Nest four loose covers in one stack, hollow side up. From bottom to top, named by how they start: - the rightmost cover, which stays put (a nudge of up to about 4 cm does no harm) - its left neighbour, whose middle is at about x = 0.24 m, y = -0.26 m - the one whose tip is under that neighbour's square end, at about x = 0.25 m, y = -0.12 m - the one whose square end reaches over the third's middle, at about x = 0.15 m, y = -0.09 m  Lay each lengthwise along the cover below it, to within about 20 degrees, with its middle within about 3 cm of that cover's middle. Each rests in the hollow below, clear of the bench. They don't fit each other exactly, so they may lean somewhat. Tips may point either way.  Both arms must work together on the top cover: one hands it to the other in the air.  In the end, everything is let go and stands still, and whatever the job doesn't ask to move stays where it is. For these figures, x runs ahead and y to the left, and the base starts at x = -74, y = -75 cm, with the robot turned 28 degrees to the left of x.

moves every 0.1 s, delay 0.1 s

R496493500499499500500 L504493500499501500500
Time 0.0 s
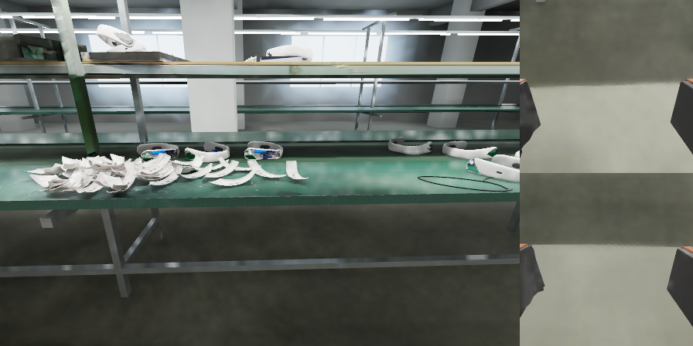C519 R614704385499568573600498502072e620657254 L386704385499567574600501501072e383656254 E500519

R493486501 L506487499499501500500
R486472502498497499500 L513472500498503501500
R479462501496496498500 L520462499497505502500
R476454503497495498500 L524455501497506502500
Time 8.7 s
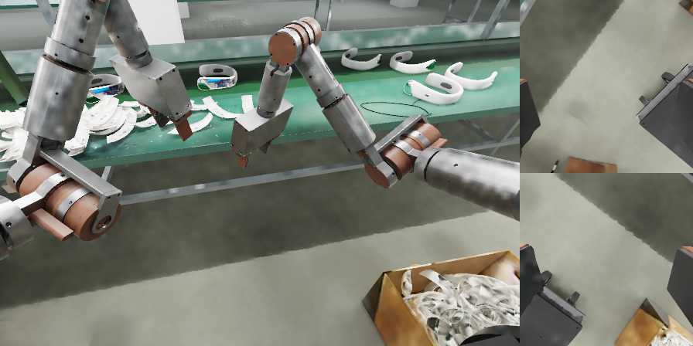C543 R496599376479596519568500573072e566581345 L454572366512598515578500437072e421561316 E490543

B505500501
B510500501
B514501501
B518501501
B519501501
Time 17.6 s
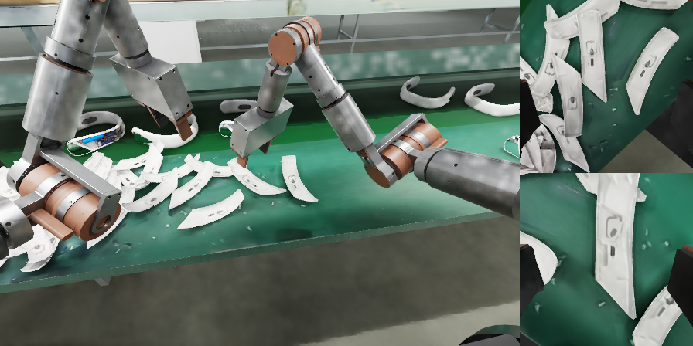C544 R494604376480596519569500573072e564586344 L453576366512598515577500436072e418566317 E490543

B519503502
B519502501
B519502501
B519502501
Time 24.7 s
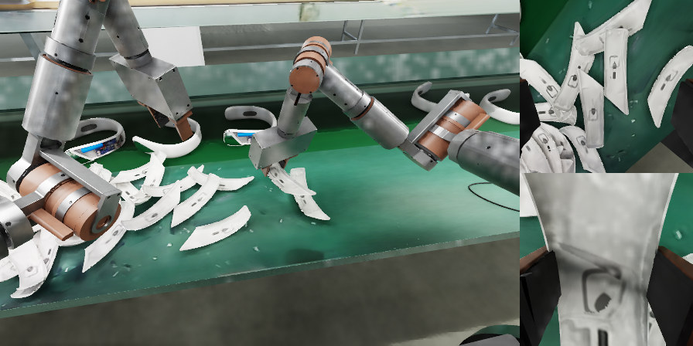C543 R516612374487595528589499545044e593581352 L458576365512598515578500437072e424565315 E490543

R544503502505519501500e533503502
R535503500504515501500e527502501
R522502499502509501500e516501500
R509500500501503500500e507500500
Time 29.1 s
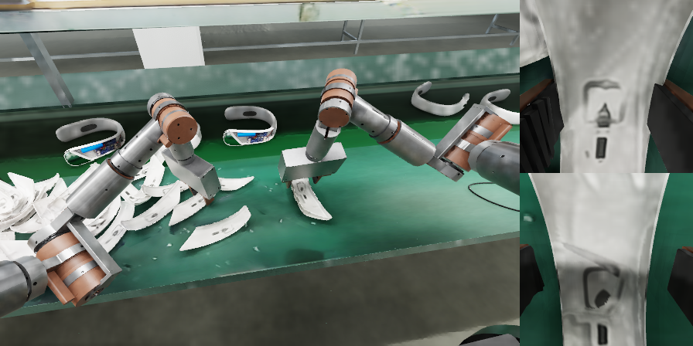C543 R534624374495593536598498519072e608588351 L465631365509599511577500436044e414599309 E490543

L500500500500500500493
L500499500500500500495
L500499500500500500507
R500493500 L500495500
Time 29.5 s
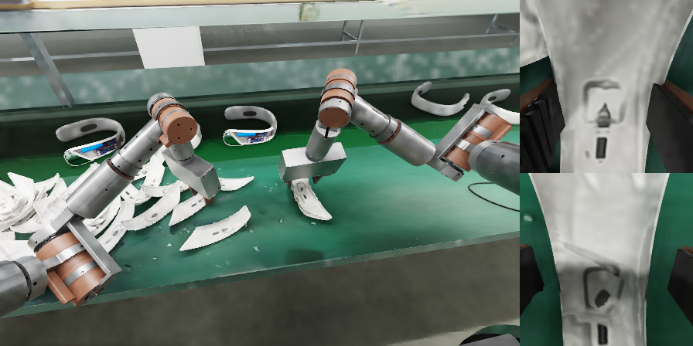C543 R534624374495593536598498519072e608588351 L465631365509599511577500436044e414599309 E490543

R500486500 L500491500
R500477501 L500481500
R500470501 L500472500e493477511
R499463501 L501463501e492470514
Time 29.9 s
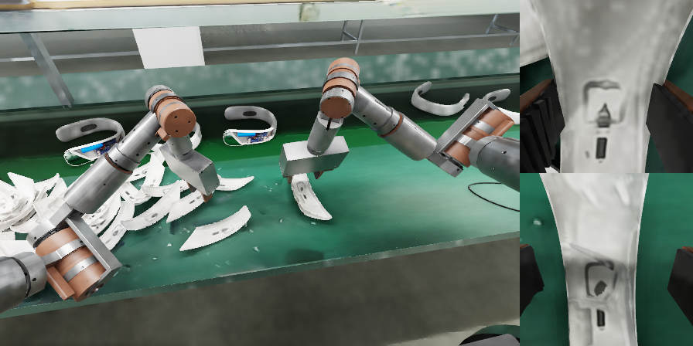C543 R534617374496593535598497519072e606583352 L465624364509599510577499437044e414594311 E490543

R499459500 L498459502
R498465500 L500466501
R499472501e499475505 L501474501
R499485501e502483503 L501486501e496487505
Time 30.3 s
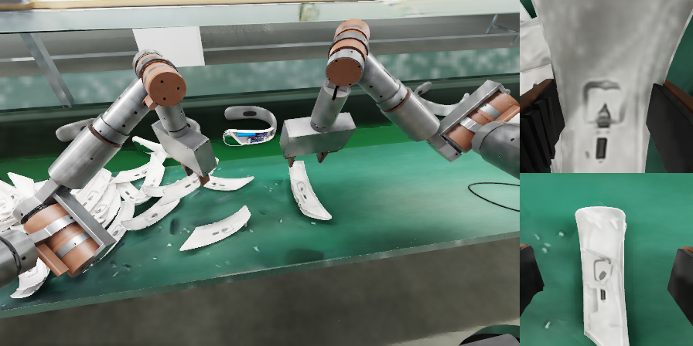C543 R534604374496593535598498519072e603576354 L465611365508599511577501436044e413585315 E490543

R500495501 L500496500e494493503
R500500500
hold
hold
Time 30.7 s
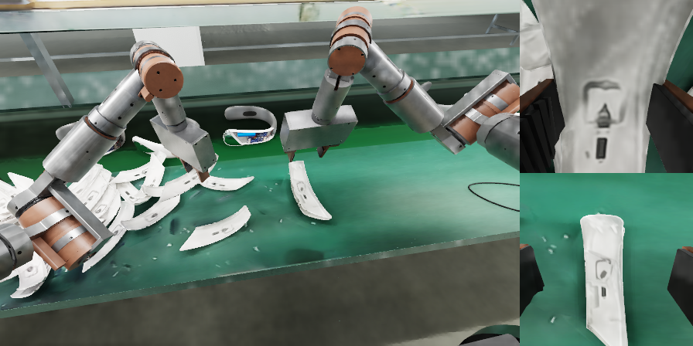C543 R534601374495593536598498519072e604572355 L465609365509599511577500436044e411582316 E490543

hold
L498497501501499499500e495498501
L493491503504496498500e481494504
L485485502506493498500e465487508
L478484497507492498500e451480508
L473489488505491498500e442476506
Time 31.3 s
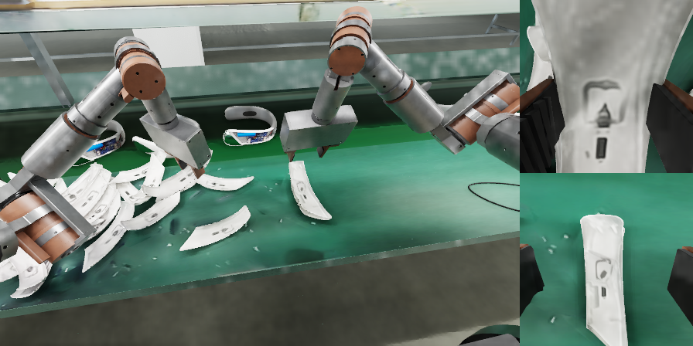C543 R534601374495593536598498519072e604572355 L461605364511598517582501443044e401579318 E490543

L468497477502490500500e440473501
L465504468498491501500e442473497
L465510464496492502500e448475493
L470511467495492502500e459480492
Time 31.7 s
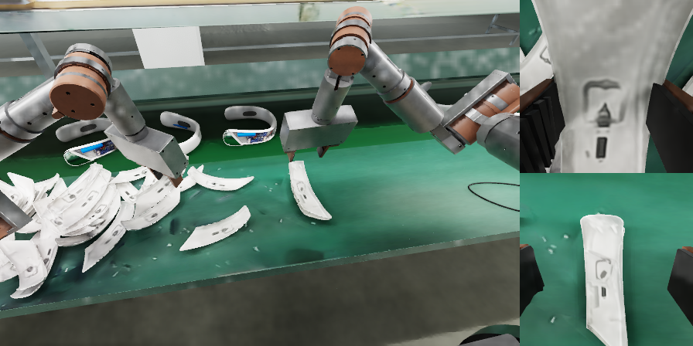C543 R534601374495593536598498519072e604572355 L449605353510598519589500455044e378569318 E490543

L480507478497495501500e475488494
L491502492e490495497
L498500498
hold
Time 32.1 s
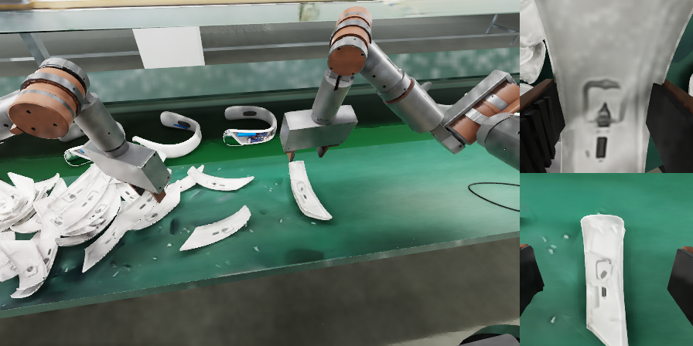C543 R534601374495593536598498519072e603572355 L442607346507598516592500461044e368564316 E490543

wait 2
R499499500500499500500e500499500
R494500501499497500500e497500500
R487500502498494500500e493500500
R480501503498491500500e489500499
R475502504498489501500e486501499
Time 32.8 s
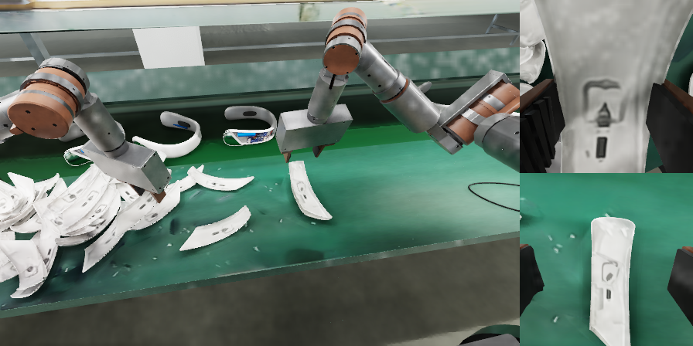C543 R529602375493594533596498527072e601572354 L442607346507598516592500461044e368564316 E490543

R471502504497487501500e484501498
R467503505497485500500e480500498
R463504505497483501500e478500497
R461504504497482502500e477500496
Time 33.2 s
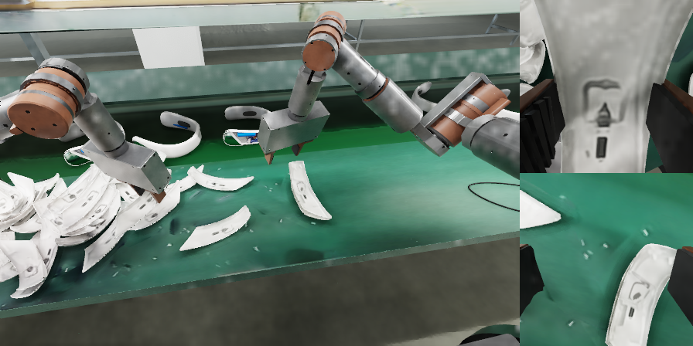C543 R517603377486595528589500546072e594573354 L442607346507598516592500461044e368564316 E490543

R460506504498481501500e476500495
R459507504498480501500e474500494
R459508503499481502500e474500493
R460509502500481502500e475500493
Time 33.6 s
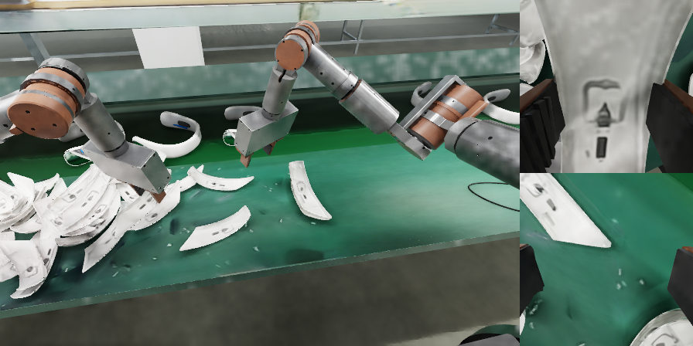C543 R499606379477595519572504570072e584573351 L442607346507598516592500461044e368564316 E490543

R461510502500481502500e474499492
R463511501500481502500e475499491
R465512499501482502500e476499491
R468513498502483502500e478499491
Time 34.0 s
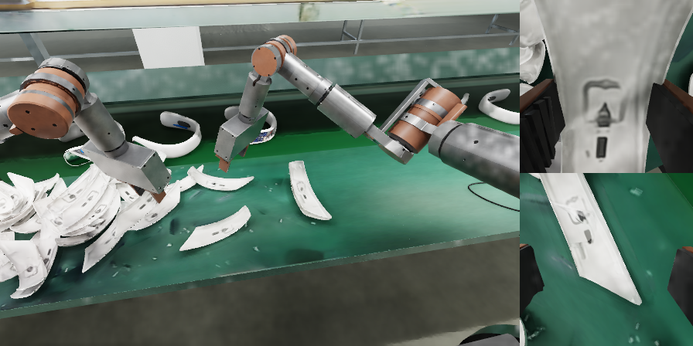C543 R483611380469594512549505587072e573573348 L442607346507598516592500461044e368564316 E490543

R471513498502484501500e479499491
R474512498502486501500e480498491
R478511497502488501500e484498492
R482510497502490501500e487499493
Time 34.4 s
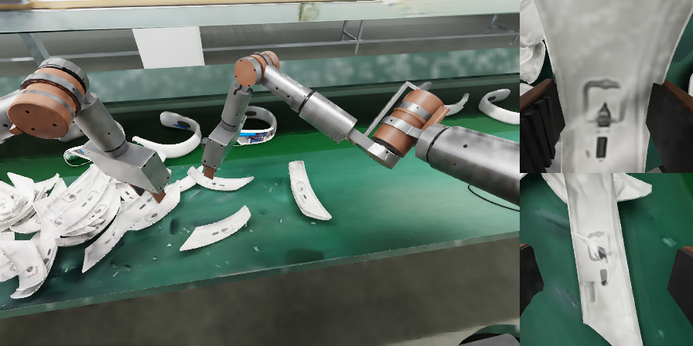C543 R471617379465593508527502596072e565573344 L442607346507598516592500461044e368564316 E490543

R486508497502492501500e489499494
R490506498501494500500e492499496
R494503499501496500500e495499497
R497500499e499500499
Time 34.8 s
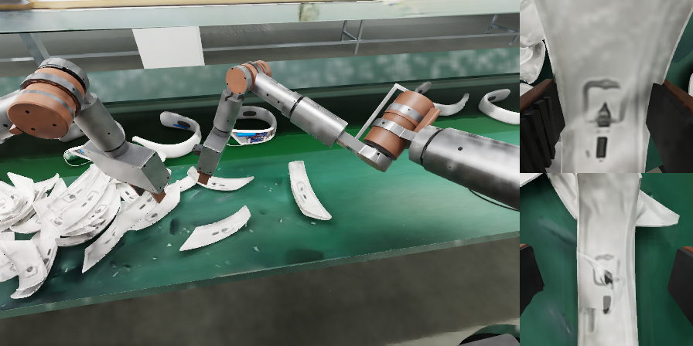C543 R466620379463593506517500599072e561573342 L442607346507598516592500461044e368564316 E490543

hold
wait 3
R500504500
R500508500500499500500
R500510500
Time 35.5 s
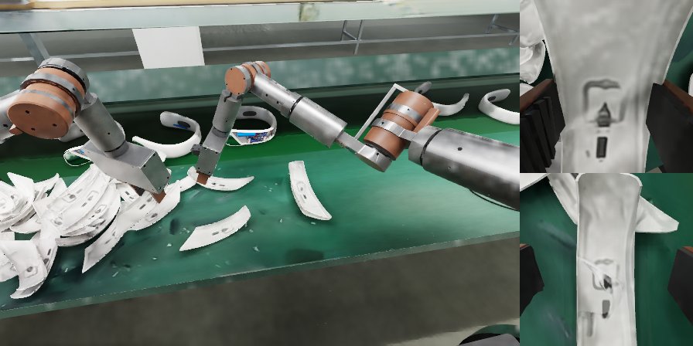C543 R466621379463593506516500599072e561573342 L442607346507598516592500461044e368564316 E490543

R500513500
R500514499
R500509499
R500509500
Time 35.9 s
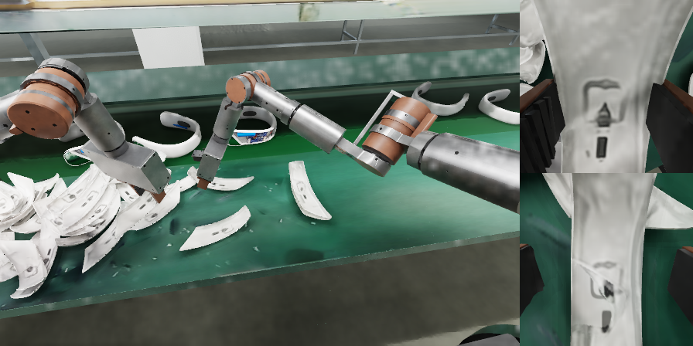C543 R465626378463593506515500599072e561576341 L442607346507598516592500461044e368564316 E490543

R500512500
R500509499
R500504500
R500503500
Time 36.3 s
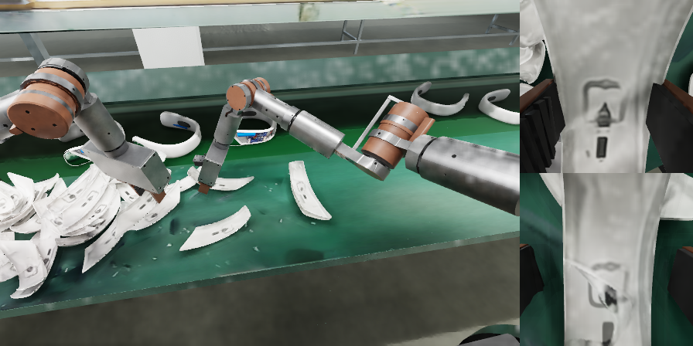C543 R465629378463593506515500599072e561578341 L442607346507598516592500461044e368564316 E490543

R500502500500499500495
R500500500500499500495
R500500500500500500493
R500500500500500500493
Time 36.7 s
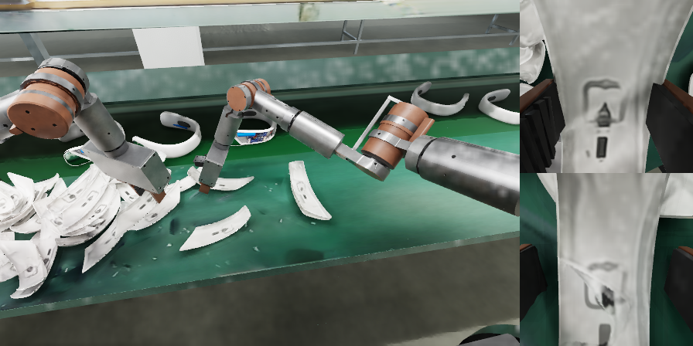C543 R466630379463593506514499599065e561578341 L442607346507598516592500461044e368564316 E490543

R500500500500500500493
R500499500500500500493
R500499500500500500493
R500500500500500500493
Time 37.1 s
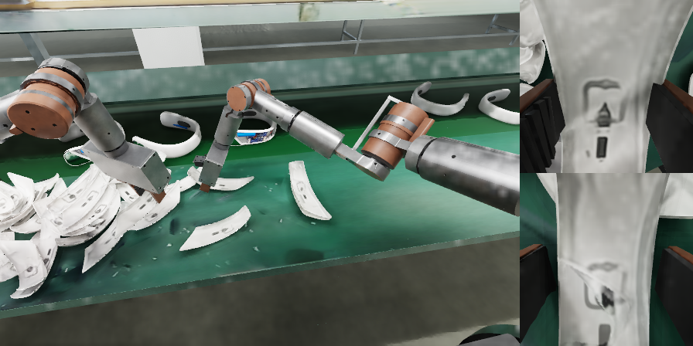C543 R466630379463593506514499599055e561578341 L442607346507598516592500461044e368564316 E490543

R500500500500500500493
R500499500500500500493
R500499500500500500493
R500500500500500500493
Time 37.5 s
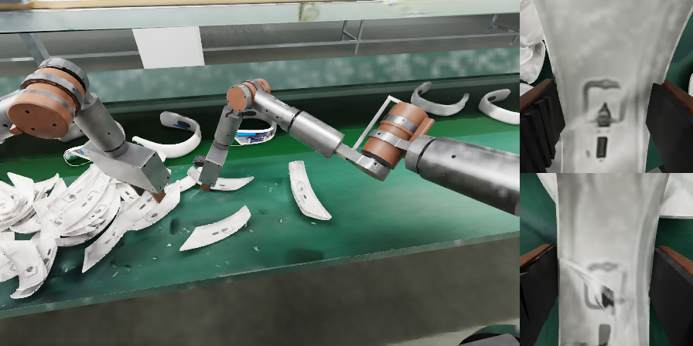C543 R466630379463593506514499599045e561578341 L442607346507598516592500461044e368564316 E490543

R500500500500500500493
R500499500500500500493
R500499500500500500495
R500500500500500500495
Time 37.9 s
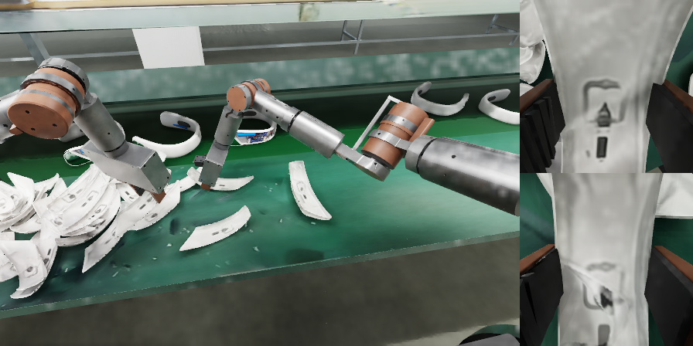C543 R466630379463593506514499599043e561578341 L442607346507598516592500461044e368564316 E490543

R500493500500500500507
R500487500
R500473500
R499460500
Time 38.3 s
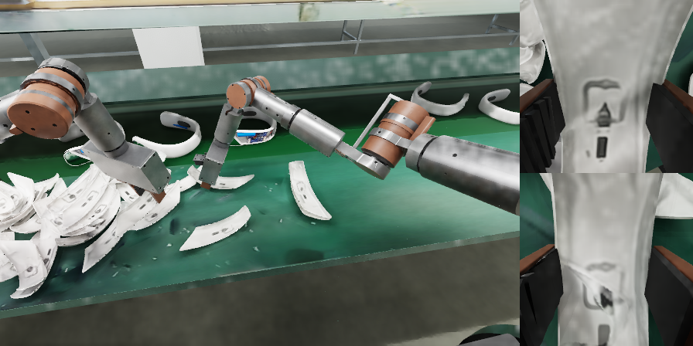C543 R466626379464593506514500599043e561575341 L442607346507598516592500461044e368564316 E490543

R499460501
R499466501
R499481501
R499494500
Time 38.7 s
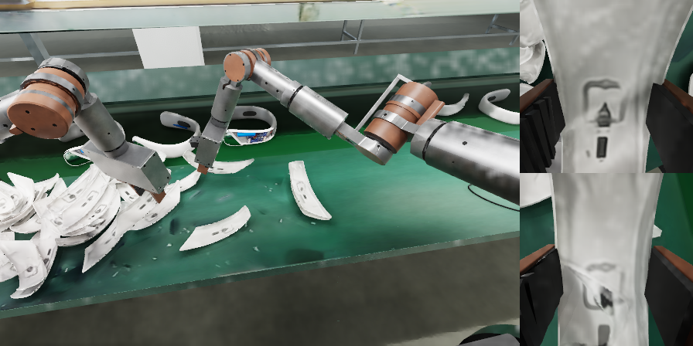C543 R465611379463593507514499599043e560568342 L442607346507598516592500461044e368564316 E490543

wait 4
R501499500e501500501
R504498501499503500500e503501502
R508498502499505500500e507503504
R512497503499507500500e510504505
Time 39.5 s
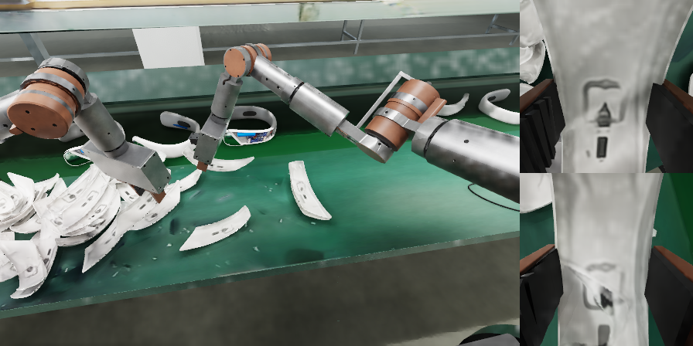C543 R467611379463593506517500599043e560568343 L442607346507598516592500461044e368564316 E490543

R516496503499510499500e513505507
R520496503499511499500e515505507
R524496503499513499500e518507508
R527497503499515498500e520507508
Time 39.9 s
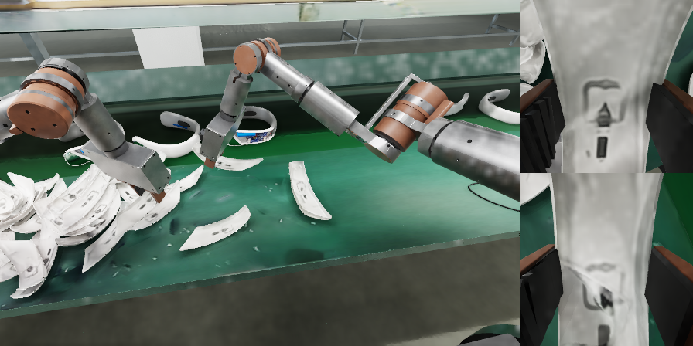C543 R475609380466593510535502594043e567570346 L442607346507598516592500461044e368564316 E490543

R530497502499516498500e522507508
R533498501500517499500e525509509
R535499501500518499500e527510508
R537500499500518499500e527509507
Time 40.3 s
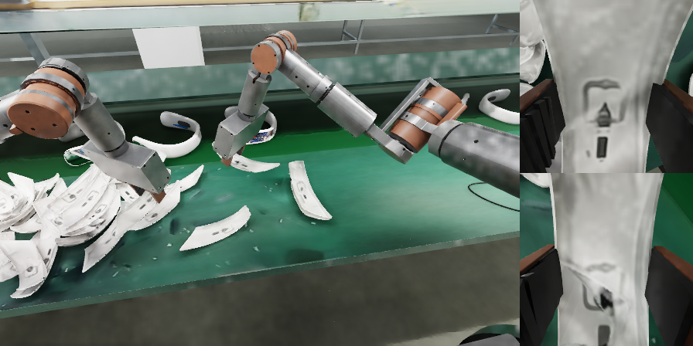C543 R489608380471594517558503581043e577574349 L442607346507598516592500461044e368564316 E490543

R539501498501518499500e528509507
R541503497502519499500e529509506
R541503495502519499500e528508505
R540504494502518500500e528507504
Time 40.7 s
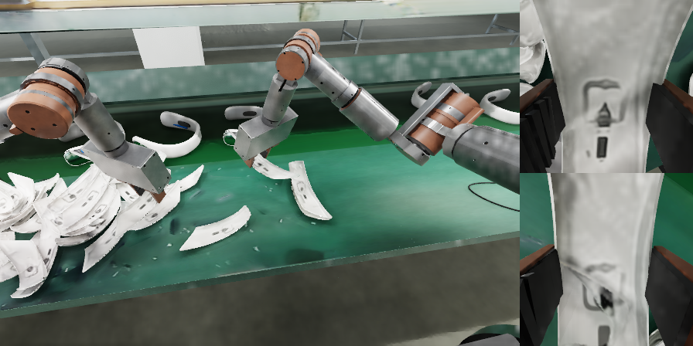C544 R503609379478594525577501564043e587577352 L442607346507598516592500461044e368564316 E490543

R539504494503518500500e527507503
R538504493503517500500e525506502
R536504493503515500500e524505501
R533504493503514500500e522505500
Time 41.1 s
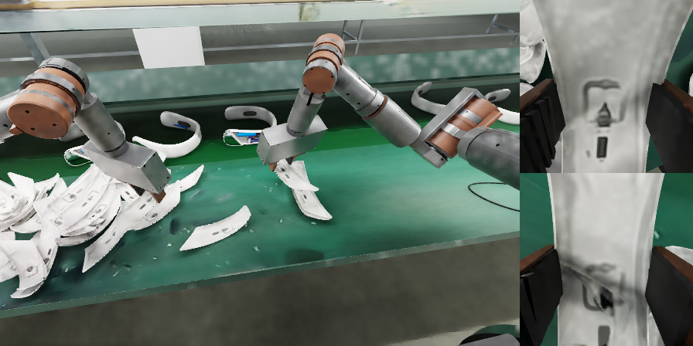C544 R520610376486593533591499541043e598580353 L442607346507598516592500461044e368564316 E490543

R529504493503513501500e519504500
R525503494503510501500e517503500
R521502495503508500500e514502500
R515502496502506500500e510501500
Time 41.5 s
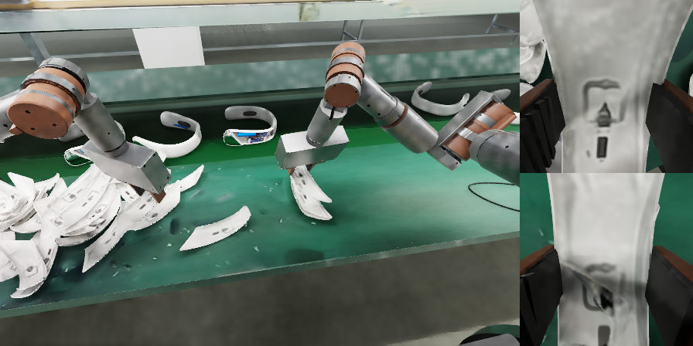C544 R531612373491591539597499524043e605582353 L442607346507598516592500461044e368564316 E490543

R508501498501503500500e506501500
R503500500e503501500
hold
hold
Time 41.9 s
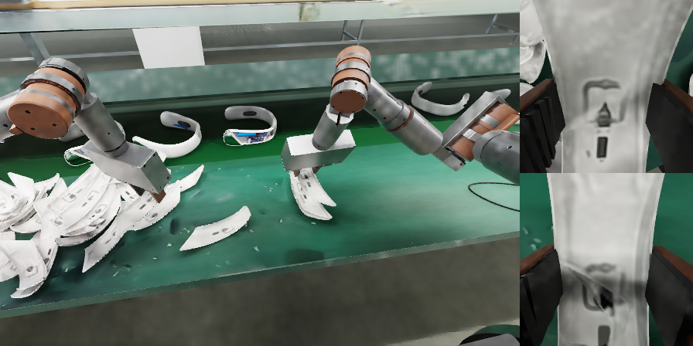C544 R534613372493591541598498520043e608583352 L442607346507598516592500461044e368564316 E490543

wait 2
R501504500
R501509499
R500512499
R500513500
R500514500
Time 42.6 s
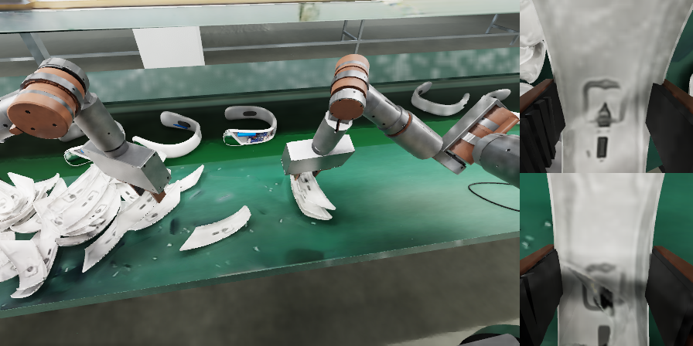C544 R535617372493591541598498520043e609585352 L442607346507598516592500461044e368564316 E490543

R501509500
R501508500
R500511500
R500509499
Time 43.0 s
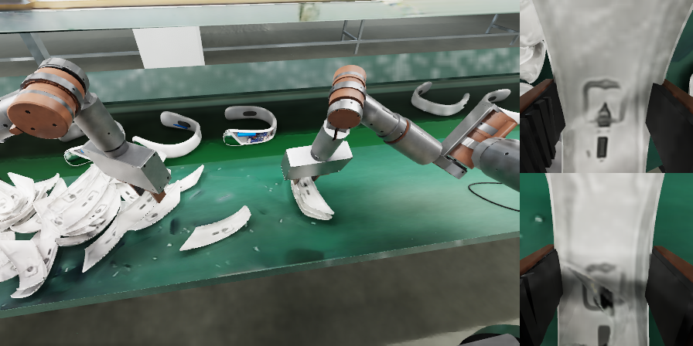C544 R535621372493591541598498520043e610587351 L442607346507598516592500461044e368564316 E490543

R501505499
R500502500500500500529
R500501500500500500529
R500500500500500500512
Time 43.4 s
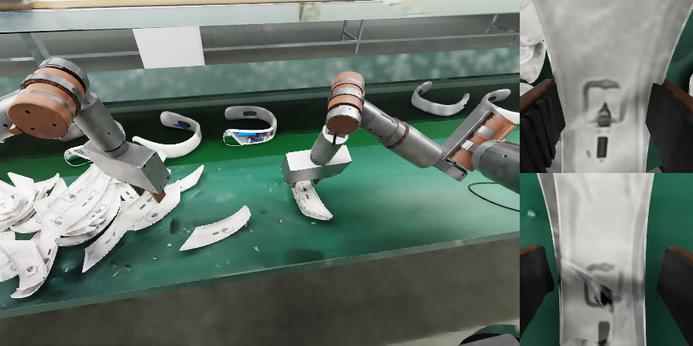C544 R535623372493591541598498520066e610588351 L442607346507598516592500461044e368564316 E490543

hold
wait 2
R500493500
R500486500
R500479500e498483505
